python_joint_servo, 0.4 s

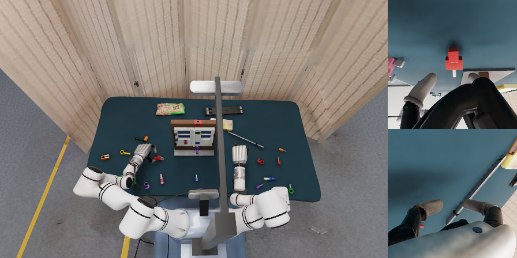R joints 21 -119 19 -75 -72 87 -81, 415 -243 68, 52 -36 -77, 85 19 49, 31, tips 14 94 121, 4 124 151, -8 78 94, -25 82 77, -43 76 77. L joints -35 -73 -4 -90 60 48 6, 400 266 57, -3 -72 -70, 100 -6 1, 42, tips 22 91 124, 44 126 143, 34 75 79, 51 74 70, 61 80 51. Camera -129 49 1255, 51 -2 -86, -2 -100 0
right.servo_j([0.370, -2.078, 0.323, -1.315, -1.258, 1.515, -1.420])
right.gripper.move(0.031)
right.move_thumb(0.014, 0.094, 0.121)
right.move_index(0.004, 0.124, 0.151)
right.move_middle(-0.008, 0.078, 0.094)
right.move_ring(-0.025, 0.082, 0.077)
right.move_little(-0.043, 0.076, 0.077)
left.servo_j([-0.612, -1.279, -0.070, -1.574, 1.048, 0.842, 0.110])
left.gripper.move(0.042)
left.move_thumb(0.022, 0.091, 0.124)
left.move_index(0.044, 0.126, 0.143)
left.move_middle(0.034, 0.075, 0.079)
left.move_ring(0.051, 0.074, 0.070)
left.move_little(0.061, 0.080, 0.051)

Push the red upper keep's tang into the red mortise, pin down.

right.servo_j([0.365, -2.111, 0.482, -1.322, -1.101, 1.577, -1.369])
right.move_thumb(0.014, 0.094, 0.120)
right.move_index(0.004, 0.123, 0.151)
left.gripper.move(0.040)
